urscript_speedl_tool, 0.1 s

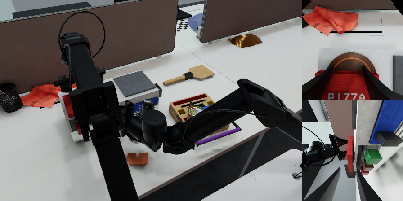R -120 494 521, -73 0 68, 0 100 0, 38. L -252 487 637, -21 90 39, 89 1 45, 69. Camera 631, 0 65 76, 100 0 0

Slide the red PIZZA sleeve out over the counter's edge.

speedl(in_tool([0.006, 0.009, 0.033, -0.02, 0.00, -0.02]), a=5) # right
rq_move(144) # right
speedl(in_tool([-0.017, 0.008, -0.006, 0.00, -0.09, 0.02]), a=5) # left
rq_move(52) # left
